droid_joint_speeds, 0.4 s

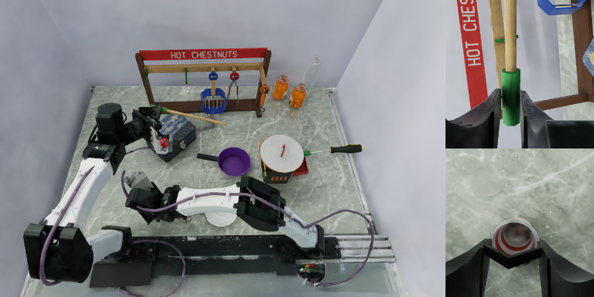R joints 80 132 101 -25 19 28, 139 228 42, 43 46 -77, 71 -70 -2, 39. L joints -7 66 50 -7 37 95, 369 188 281, 67 -68 -29, -30 10 -95, 15. Camera -175 17 953, 52 -4 -85, -2 -100 3

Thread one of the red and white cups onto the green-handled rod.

[0.00, -0.03, 0.10, -0.09, 0.00, -0.02, 0.71, 0.00, 0.00, 0.00, 0.00, 0.00, 0.00, 1.00]
